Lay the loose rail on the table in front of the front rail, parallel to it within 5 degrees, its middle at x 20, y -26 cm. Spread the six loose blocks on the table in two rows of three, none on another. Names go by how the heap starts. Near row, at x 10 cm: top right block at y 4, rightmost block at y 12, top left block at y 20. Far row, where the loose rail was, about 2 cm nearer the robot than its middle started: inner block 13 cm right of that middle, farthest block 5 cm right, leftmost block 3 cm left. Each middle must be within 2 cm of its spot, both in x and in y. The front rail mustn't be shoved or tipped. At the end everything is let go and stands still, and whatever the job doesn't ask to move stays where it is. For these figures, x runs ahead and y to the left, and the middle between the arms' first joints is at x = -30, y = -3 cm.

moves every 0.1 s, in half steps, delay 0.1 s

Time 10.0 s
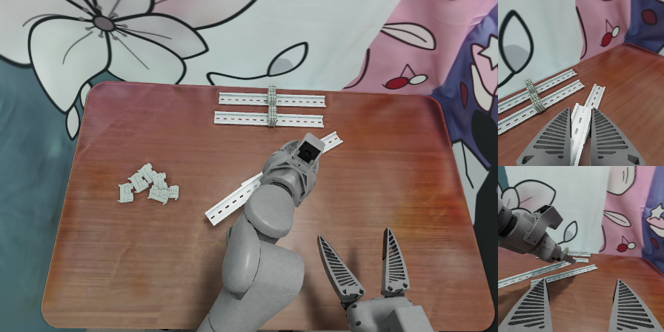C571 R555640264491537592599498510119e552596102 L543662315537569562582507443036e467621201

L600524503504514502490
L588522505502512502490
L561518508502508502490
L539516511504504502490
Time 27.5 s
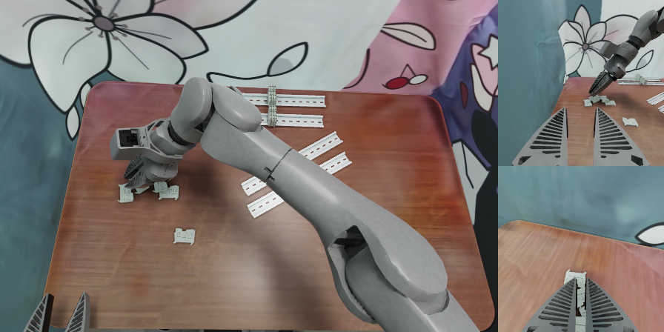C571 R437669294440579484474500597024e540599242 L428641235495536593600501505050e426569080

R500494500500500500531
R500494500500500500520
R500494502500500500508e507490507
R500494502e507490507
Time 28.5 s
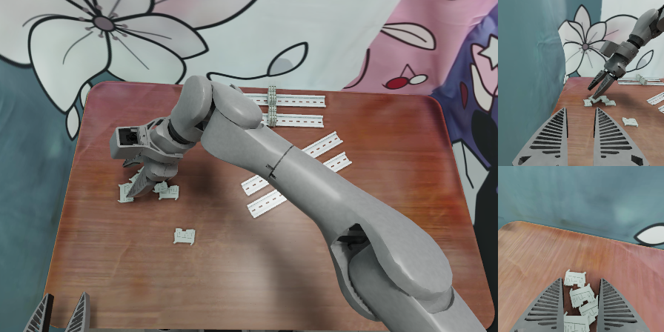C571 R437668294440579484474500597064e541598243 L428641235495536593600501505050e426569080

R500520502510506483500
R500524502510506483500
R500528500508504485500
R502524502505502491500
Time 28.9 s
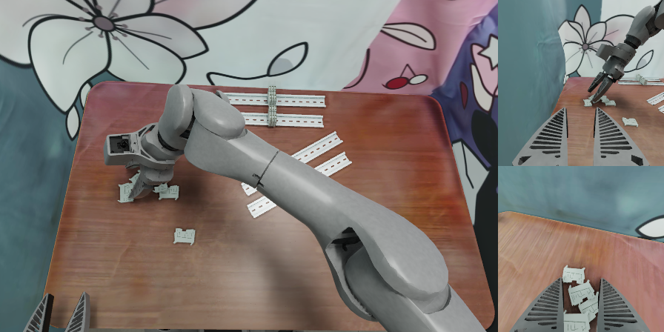C571 R437672294448585490477497597064e540597243 L428641235495536593600501505050e426569080

R500520502
R504516502
R502514498
R500508498500500498495e499494504
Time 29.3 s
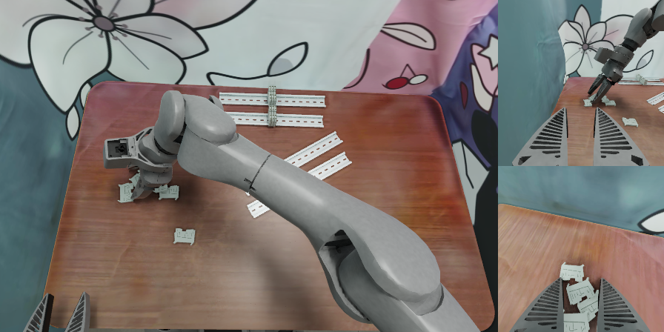C571 R437675295450586492478496597064e538598242 L428641235495536593600501505050e426569080

R500506498500500498495e499492504
R498498502500500498495
R500500500500500500495
R498500498500500500495
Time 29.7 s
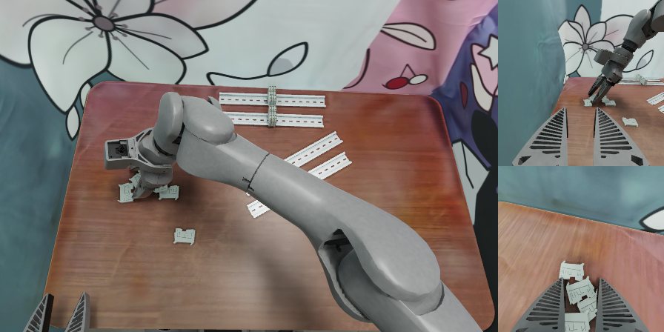C571 R437676295451587493478496597058e538597242 L428641235495536593600501505050e426569080

R500500500500500500495
R500500500500500500495
R500500500500500500495
R500500500500500500495
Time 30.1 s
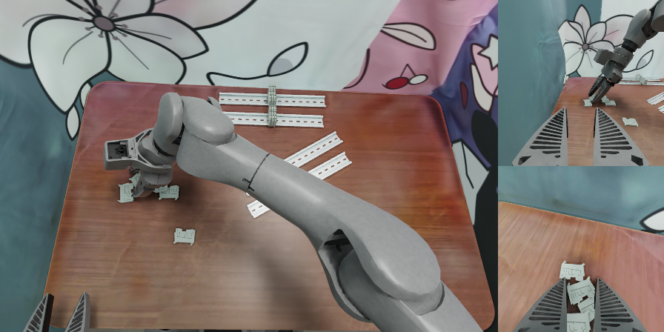C571 R437676295451587492478496597050e538597242 L428641235495536593600501505050e426569080

R500500500500500500495
R500500500500500500495
R500500500500500500495
R500492500500500500508
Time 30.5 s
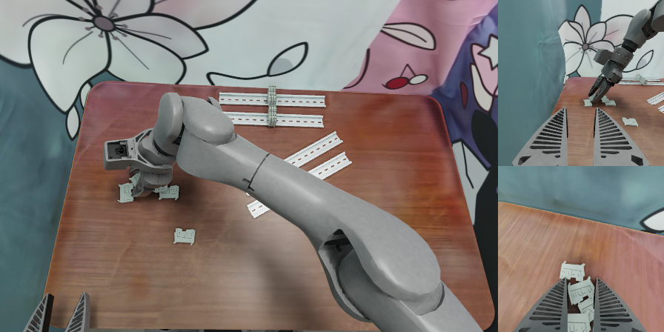C571 R437676295451587492478496597048e539597243 L428641235495536593600501505050e426569080

R500484500
R500476500
R500470500
R500472500
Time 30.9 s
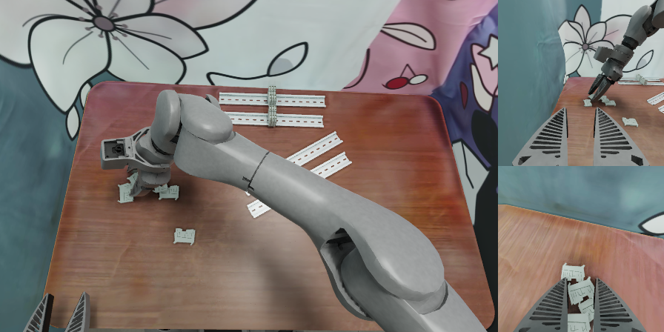C571 R437673294451587492477496597047e539596243 L428641235495536593600501505050e426569080

R500480502
R502488502
R502494502
R500496500
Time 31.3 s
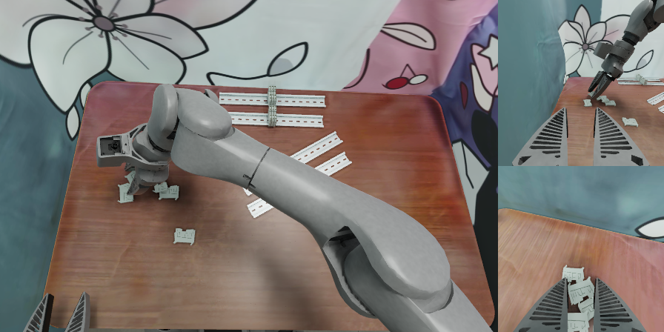C571 R437670294451587493477496597047e539595244 L428641235495536593600501505050e426569080

hold
hold
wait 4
R495496479498502502500
R490494456497502506500
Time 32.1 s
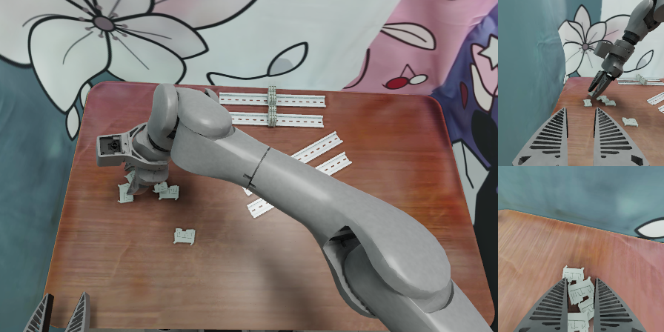C571 R436669294451587492478496597048e540595244 L428641235495536593600501505050e426569080

R484500423495502507500
R480502403495504509500
R478508390493504511500
R478516386493504511500
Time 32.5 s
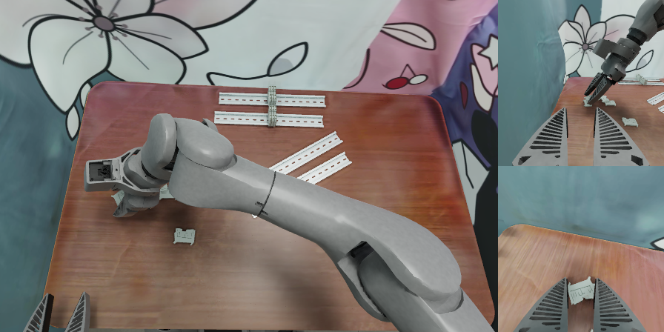C571 R432667279445583491480497598048e546601241 L428641235495536593600501505050e426569080

R481524401493502509500
R485528415493502507500
R489532444
R493536459
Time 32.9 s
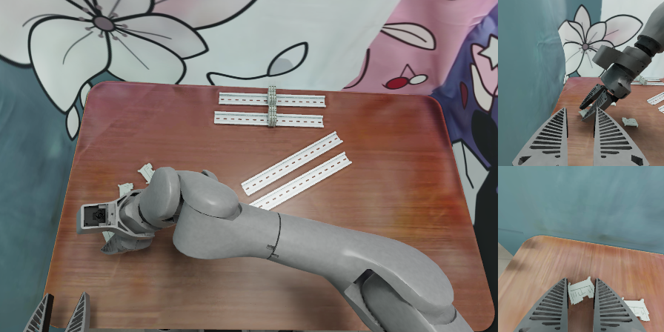C571 R428670262439579489482500598048e550611234 L428641235495536593600501505050e426569080

R497532479
R499526490
R498518498
R498514498
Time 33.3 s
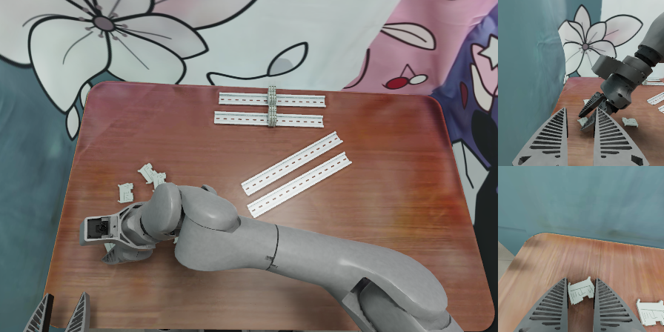C571 R428674258439579489483501598048e551614232 L428641235495536593600501505050e426569080

R498510498502500500515
R498506498502498500515
R498506498502498500510
R500506500
